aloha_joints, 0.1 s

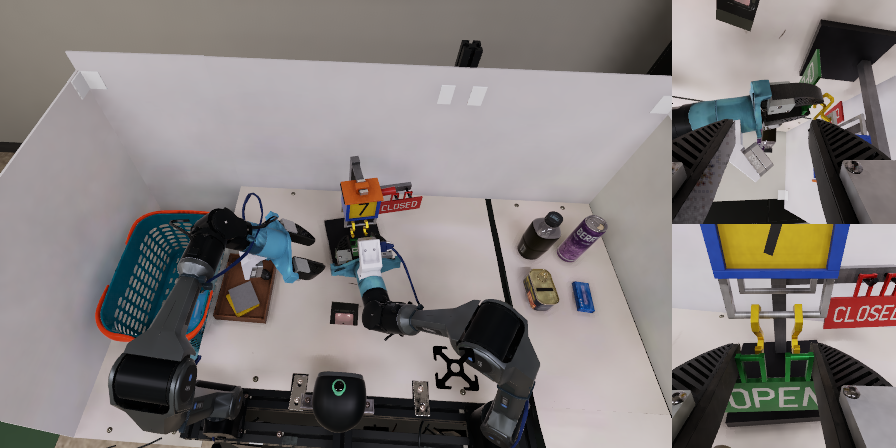R joints 56 108 -50 60 -52 -32, 386 4 127, 94 20 -26, 20 -98 -1, 56. L joints -7 77 -65 -43 67 -105, 286 110 216, 26 -65 -71, 93 38 -1, 60. Camera -142 44 952, 57 2 -82, 6 -100 1
[-0.114, 1.337, -1.130, -0.748, 1.164, -1.832, 0.62, 0.972, 1.879, -0.873, 1.054, -0.905, -0.553, 0.58]

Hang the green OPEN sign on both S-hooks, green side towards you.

[-0.114, 1.337, -1.130, -0.748, 1.164, -1.832, 0.62, 0.959, 1.887, -0.886, 1.043, -0.897, -0.554, 0.17]
